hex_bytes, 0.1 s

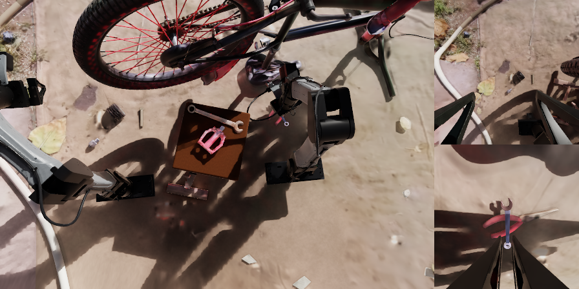R 255 1097 323, 1 100 -1, 86 0 51, 18. L -523 734 272, -6 87 49, 100 2 8, 98. Camera 1158, 0 99 16, 100 0 0

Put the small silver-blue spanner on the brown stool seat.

800800800800800800D05800800800800800800000
